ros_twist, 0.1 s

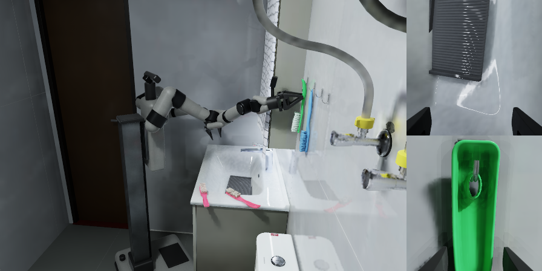R 457 -685 574, 69 -66 30, -69 -72 0, 37. L 465 22 160, 5 -55 -83, -76 52 -38, 54. Base. Camera -462 -1593 851, 43 84 -34, 89 -46 0

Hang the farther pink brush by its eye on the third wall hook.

right_twist: {linear: {x: -0.021, y: 0.029, z: 0.019}, angular: {x: -0.03, y: -0.05, z: 0.04}}
right_gripper: {position: 0.037}
left_twist: {linear: {x: 0.000, y: 0.000, z: 0.000}, angular: {x: 0.00, y: 0.00, z: 0.00}}
left_gripper: {position: 0.055}
cmd_vel: {linear: {x: 0.000, y: 0.000}, angular: {z: 0.00}}
